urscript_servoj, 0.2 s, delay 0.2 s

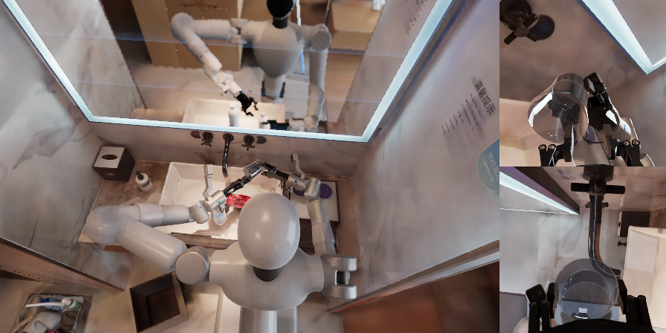R joints 20 7 -9 -79 104 64 1, 495 33 288, 30 94 13, 12 10 -99, 62. L joints 63 113 -26 -131 -133 -32 -13, 414 95 320, 73 -68 -13, -35 -52 78, 33. Camera -194 43 1387, 53 3 -85, 7 -100 1
servoj([0.3467, 0.1248, -0.1656, -1.3726, 1.8199, 1.1121, 0.0216]) # right
rq_move(30) # right
servoj([1.1058, 1.9654, -0.4453, -2.2923, -2.3277, -0.5641, -0.2334]) # left
rq_move(137) # left

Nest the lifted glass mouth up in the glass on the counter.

rq_move(89) # right
servoj([1.2754, 2.0477, -0.6562, -2.2153, -2.3602, -0.5657, -0.1920]) # left
rq_move(140) # left
